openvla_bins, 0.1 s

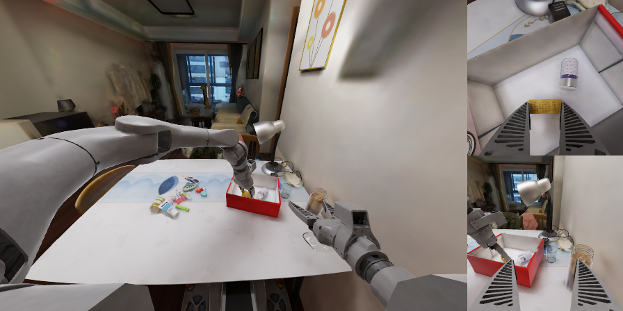R 281 185 499, 0 -16 99, 100 -1 0, 119. L 81 217 755, 21 69 69, 75 34 -57, 62. Base. Camera 614, 1 -87 -50

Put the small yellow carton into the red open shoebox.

128 128 128 128 128 128 252 128 128 128 128 128 128 180 128 128 128
